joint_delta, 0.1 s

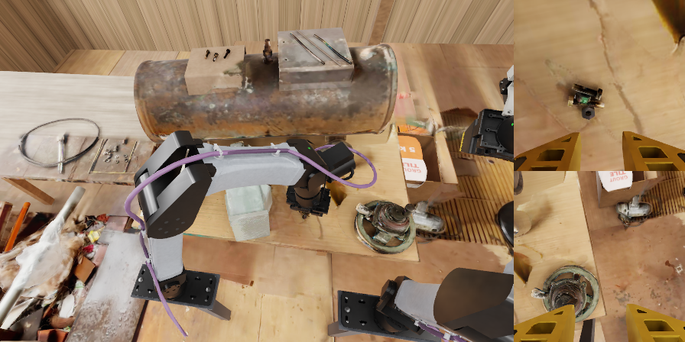R joints -24 77 96 -84 -5 -12, 254 -350 297, 43 -10 -90, -20 -98 1, 29. L joints -56 109 79 -50 -2 -45, 222 -66 57, 11 -11 -99, -19 -98 9, 23. Camera -90 -20 694, 54 14 -83, 14 -99 -7

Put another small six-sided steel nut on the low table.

R500500500500500500499 L497521496501499458499
